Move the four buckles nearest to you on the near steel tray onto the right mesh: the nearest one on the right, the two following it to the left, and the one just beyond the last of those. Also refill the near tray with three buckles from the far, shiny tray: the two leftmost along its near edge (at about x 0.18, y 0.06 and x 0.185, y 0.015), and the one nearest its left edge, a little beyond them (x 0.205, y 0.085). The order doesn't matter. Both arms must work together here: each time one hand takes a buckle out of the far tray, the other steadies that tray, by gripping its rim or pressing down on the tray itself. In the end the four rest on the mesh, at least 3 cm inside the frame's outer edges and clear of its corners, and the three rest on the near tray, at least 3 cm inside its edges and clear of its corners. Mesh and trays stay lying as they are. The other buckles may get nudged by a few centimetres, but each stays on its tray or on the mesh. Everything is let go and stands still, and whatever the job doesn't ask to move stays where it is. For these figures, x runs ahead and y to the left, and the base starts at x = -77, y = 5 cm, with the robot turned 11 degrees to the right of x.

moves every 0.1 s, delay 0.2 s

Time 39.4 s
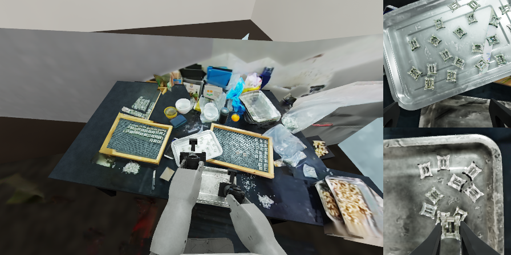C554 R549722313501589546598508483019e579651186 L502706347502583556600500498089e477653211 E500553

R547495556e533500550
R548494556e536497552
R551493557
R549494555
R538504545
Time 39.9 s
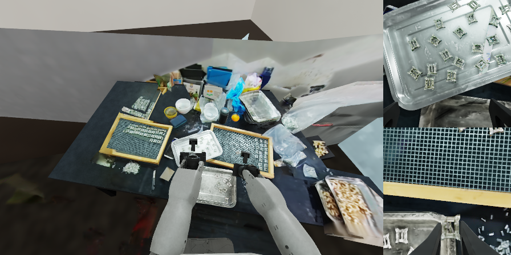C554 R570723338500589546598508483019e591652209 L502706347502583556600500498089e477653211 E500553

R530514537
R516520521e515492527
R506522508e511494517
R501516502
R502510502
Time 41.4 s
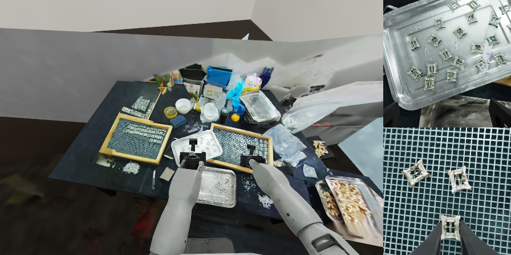C554 R585736354501589546598508483019e600648229 L502706347502583556600500498089e477653211 E500553

R499498501
hold
hold
hold
hold
hold
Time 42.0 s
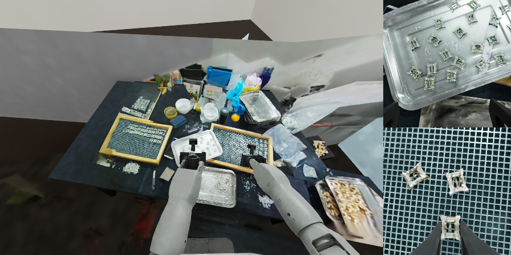C554 R585736354501589546598508483019e600648229 L502706347502583556600500498089e477653211 E500553

R500500500500500499517
R500499500500500499517
R500498501500500500512
R500498500
R500492500
R500486499
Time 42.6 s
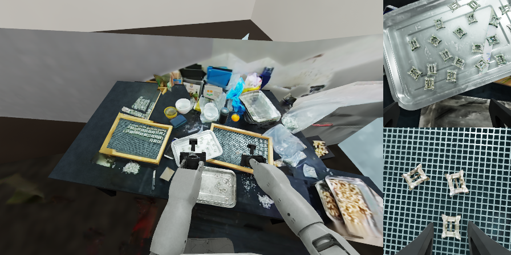C554 R585735355501589547598508483035e601648229 L502706347502583556600500498089e477653211 E500553

R497474494
R495467486e513499481
R483475465499501500500e510501465
R476486449
R468501435498502500500
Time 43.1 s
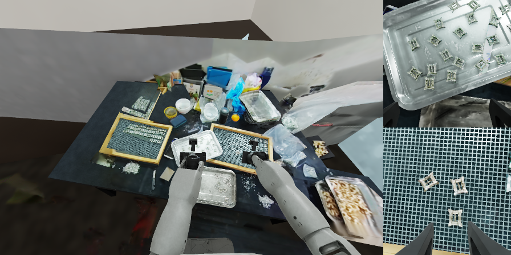C554 R584723353502588548598508482035e603648224 L502706347502583556600500498089e477653211 E500553

R462508430498502502500
R463508431498503502500e490501443
R464504434
R466503436499502501500
R467503436
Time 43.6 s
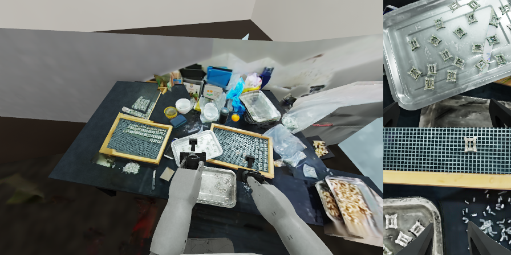C554 R570720325504588547597507479035e601649199 L502706347502583556600500498089e477653211 E500553

R468504439499502500500e475494447
R470504444e470493449
R473507456499502501500
R477509466
R488512484
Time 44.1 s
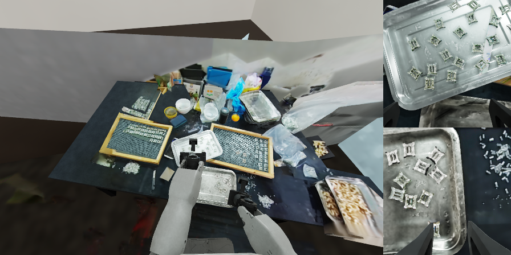C554 R557721298505588547597507476035e594646177 L502706347502583556600500498089e477653211 E500553

R495514496e480502495
R498513503e477504499
R494511502
R491510500
R496510501
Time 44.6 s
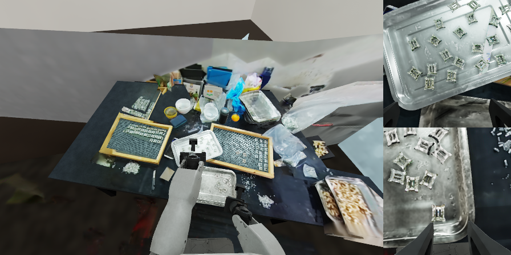C554 R553725293506588548597507475035e587646171 L502706347502583556600500498089e477653211 E500553

R497508504e487503503
R497507505e485503502
R495507502
R495508500
R498505500
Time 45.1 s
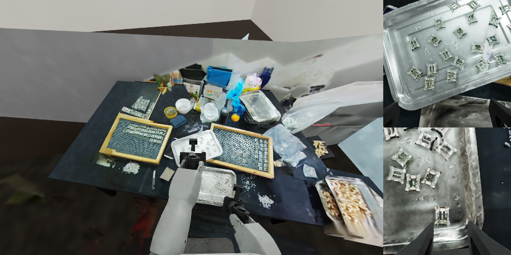C554 R552729294506588547597507475035e583646172 L502706347502583556600500498089e477653211 E500553

R498502500
R497500500
R498500500
R498501500
hold
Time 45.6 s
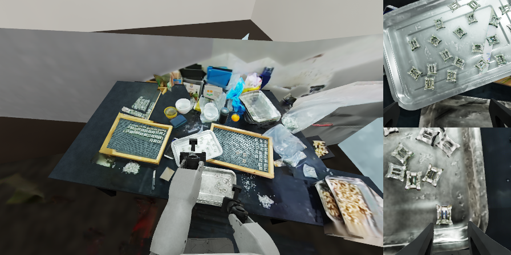C554 R551731294506588547597507475035e583647173 L502706347502583556600500498089e477653211 E500553

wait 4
R499503502
R499506504
R499506505
R499505506
R499505505e491502504
